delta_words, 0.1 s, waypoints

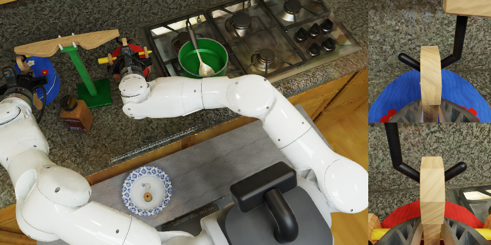R -201 767 675, -24 37 90, 97 0 25, 14. L -534 762 595, -29 38 88, 95 0 31, 14. Camera 977, 0 89 46, 100 0 0

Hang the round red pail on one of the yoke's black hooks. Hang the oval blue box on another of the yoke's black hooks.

R up 1 away 1 tipaway 0 close 14 L left 2 down 1 near 2 ccw 1 close 14
